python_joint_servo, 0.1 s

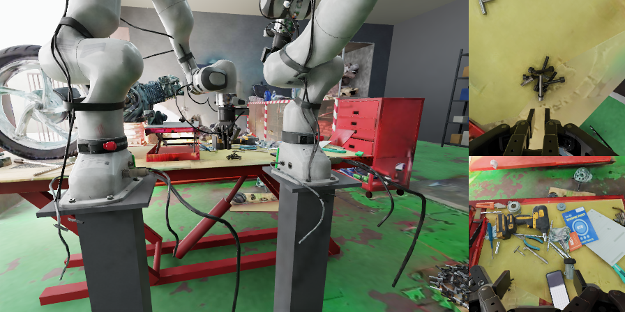R joints -6 -62 -5 -160 0 124 -9, 349 -352 384, 46 1 -89, -1 -100 -2, 90. L joints -20 16 -34 -139 16 150 -16, 274 -107 57, -1 -1 -100, -78 -62 1, 18. Camera -685 87 233, 95 -22 -22, -23 -97 0
right.servo_j([-0.097, -1.088, -0.086, -2.797, 0.008, 2.168, -0.150])
right.gripper.move(0.090)
left.servo_j([-0.342, 0.273, -0.600, -2.420, 0.283, 2.617, -0.281])
left.gripper.move(0.018)

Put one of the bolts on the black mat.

left.servo_j([-0.356, 0.291, -0.584, -2.405, 0.328, 2.611, -0.274])
